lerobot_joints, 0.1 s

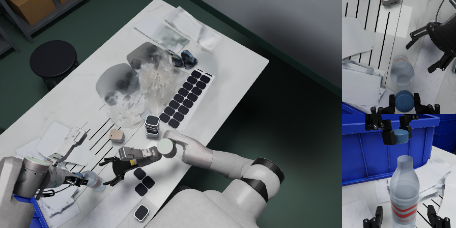R joints 1 20 -26 -107 12 18 34, 401 44 160, 45 87 -21, 89 -46 1, 69. L joints -116 39 109 -95 -63 68 -49, 426 115 260, 7 -19 -98, -94 -35 0, 30. Camera 89 12 1103, 29 -31 -91, -72 -69 0
{"right_j1.pos": 0.7, "right_j2.pos": 20.5, "right_j3.pos": -25.6, "right_j4.pos": -107.3, "right_j5.pos": 12.5, "right_j6.pos": 17.5, "right_j7.pos": 33.9, "right_grip.pos": 98, "left_j1.pos": -116.3, "left_j2.pos": 38.9, "left_j3.pos": 109.2, "left_j4.pos": -95.5, "left_j5.pos": -62.5, "left_j6.pos": 67.6, "left_j7.pos": -49.1, "left_grip.pos": 42}

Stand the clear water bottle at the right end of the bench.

{"right_j1.pos": 5.1, "right_j2.pos": 16.0, "right_j3.pos": -28.8, "right_j4.pos": -101.8, "right_j5.pos": 10.5, "right_j6.pos": 17.4, "right_j7.pos": 32.6, "right_grip.pos": 100, "left_j1.pos": -116.3, "left_j2.pos": 38.9, "left_j3.pos": 109.2, "left_j4.pos": -95.5, "left_j5.pos": -62.6, "left_j6.pos": 67.6, "left_j7.pos": -49.1, "left_grip.pos": 0}
